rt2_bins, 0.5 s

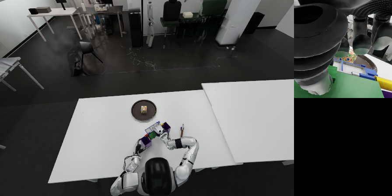R 340 -40 131, 28 1 -96, -82 -52 -24, 17, tips -6 -85 129, -7 -115 130, 4 -79 86, 19 -84 84, 33 -87 74. L 264 68 60, 45 -80 -39, 87 50 -1, 69, tips -18 59 138, -20 143 131, -1 79 85, 14 83 83, 28 83 77. Camera -73 42 1062, 64 -2 -77, -6 -100 -2

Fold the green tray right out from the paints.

0 120 123 134 168 68 121 222 128 128 128 128 128 128 128 128 128 128 128 128 128 128 128 128 128 128 128 128 128 174 128 128 128 128 128 128 128 128 128 128 128 128 128 128 128
